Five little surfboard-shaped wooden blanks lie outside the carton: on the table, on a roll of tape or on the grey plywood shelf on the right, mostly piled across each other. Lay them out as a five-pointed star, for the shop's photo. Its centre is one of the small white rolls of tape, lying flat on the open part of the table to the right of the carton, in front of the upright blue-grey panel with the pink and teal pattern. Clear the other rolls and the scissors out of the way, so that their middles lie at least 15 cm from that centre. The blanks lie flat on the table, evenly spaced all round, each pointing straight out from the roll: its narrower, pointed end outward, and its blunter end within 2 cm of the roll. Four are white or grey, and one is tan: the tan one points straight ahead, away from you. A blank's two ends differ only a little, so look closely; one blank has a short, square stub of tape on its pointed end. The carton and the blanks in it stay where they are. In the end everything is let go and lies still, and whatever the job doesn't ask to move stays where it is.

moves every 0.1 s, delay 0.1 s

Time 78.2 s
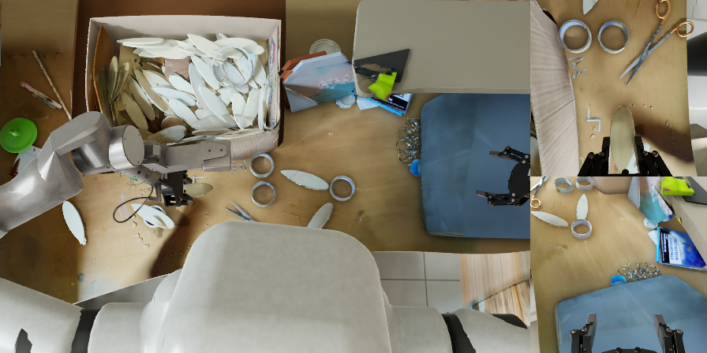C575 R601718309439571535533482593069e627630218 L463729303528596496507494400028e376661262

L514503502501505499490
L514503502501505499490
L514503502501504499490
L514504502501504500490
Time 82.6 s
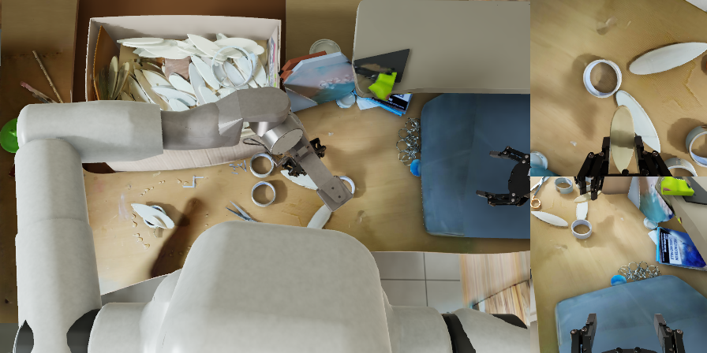C575 R601718309439571535533482593069e627630218 L523743319528596498420522443028e425662306

L511502507503509502490e517488507
L510501508504510502490
L512501508504511501490
L511501508503510501490
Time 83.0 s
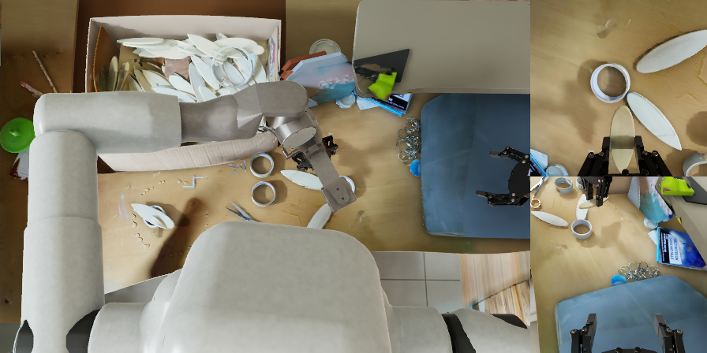C575 R601718309439571535533482593069e627630218 L528743322526597498413523457028e432659309

L511501508503510502490
L511501509503511502490
L511500508503511502490
L506500506502506501490
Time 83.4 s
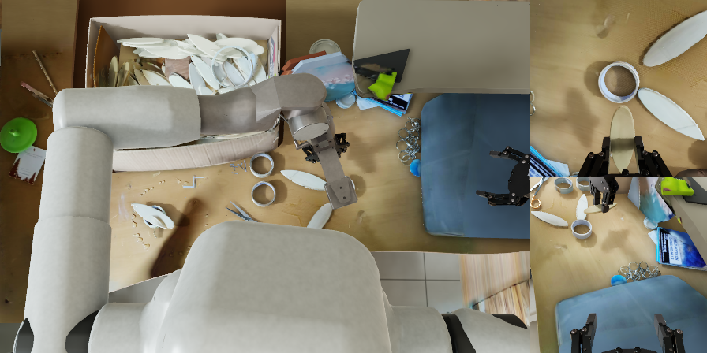C575 R601718309439571535533482593069e627630218 L533744325524597498406522473028e439658310

L506502505502506501490
L507505506502508501490e514495501
L508504506502508501490
L506504507502507502490
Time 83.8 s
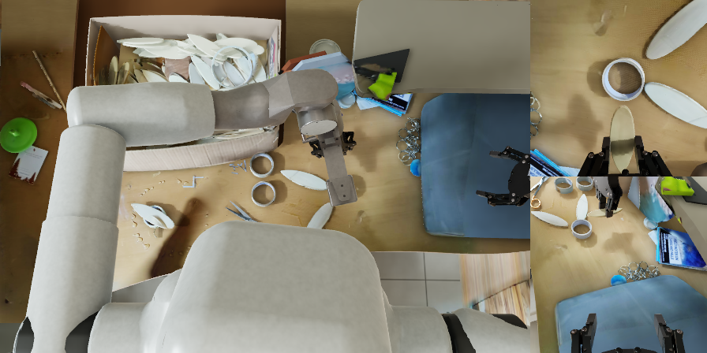C575 R601718309439571535533482593069e627630218 L536745327522597499404522483028e444656310

L504502504502504501490
L503504503501503500490
L502505502501503501490
L502507502501503501490
